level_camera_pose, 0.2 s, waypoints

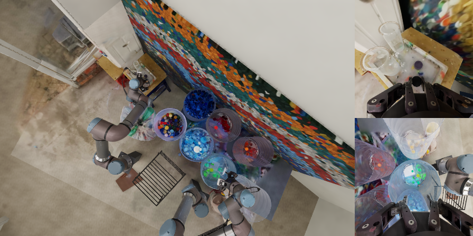R 325 1169 -310, -13 98 12, -69 0 -72, 57. L -330 1521 498, 4 93 37, 99 0 -12, 30. Camera 1569, 0 100 9, 100 0 0
R581792172487598512431500428057 L417880374504593537599500488030

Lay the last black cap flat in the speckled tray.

L417883375504593537599500488043
